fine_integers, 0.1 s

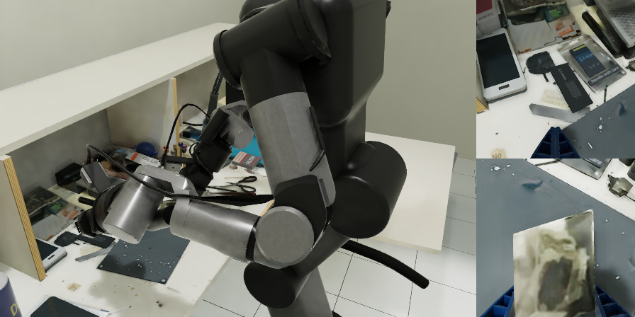R 323 57 42, 37 44 -82, 76 -65 0, 56. L 342 304 147, 76 -24 -60, -28 -96 3, 0. Camera -274 761 702, 44 -76 -48, -86 -50 2
32258,5690,4228,-25195,-11639,-7943,5643,34153,30357,14686,26569,-3559,13249,0

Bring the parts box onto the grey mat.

32258,5899,4183,-25176,-11727,-7931,1601,34144,30370,14696,26569,-3559,13250,0
